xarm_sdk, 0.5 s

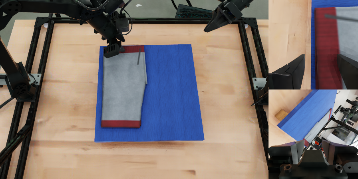R 173 -207 201, -50 71 -50, -63 10 77, 39. L 173 91 107, 0 -47 -88, -100 -5 2, 39. Camera -309 22 801, 39 2 -92, 2 -100 -2
right.set_servo_cartesian([173.3, -207.3, 200.5, 122.7, 23.4, -130.7])
right.set_gripper_position(415)
left.set_servo_cartesian([173.1, 90.8, 106.9, 178.8, -27.9, -86.8])
left.set_gripper_position(417)

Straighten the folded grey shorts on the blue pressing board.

right.set_servo_cartesian([173.1, -207.2, 200.3, 122.8, 23.3, -130.6])
right.set_gripper_position(422)
left.set_servo_cartesian([172.5, 90.8, 98.0, 178.8, -27.8, -87.0])
left.set_gripper_position(421)
